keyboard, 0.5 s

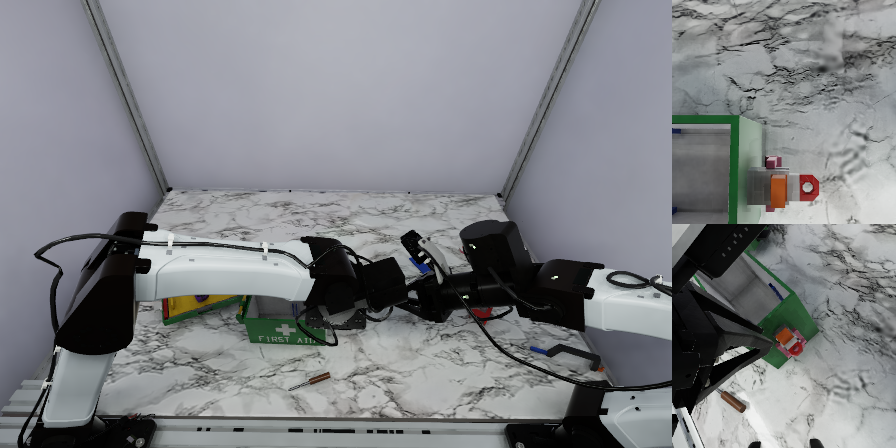R 117 476 361, -78 55 29, 56 42 71, 19. L 7 542 375, 0 87 50, 100 2 -3, 16. Camera 643, 1 65 76, 100 -1 0

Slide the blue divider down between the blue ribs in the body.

L> a1 r1 s1 x1
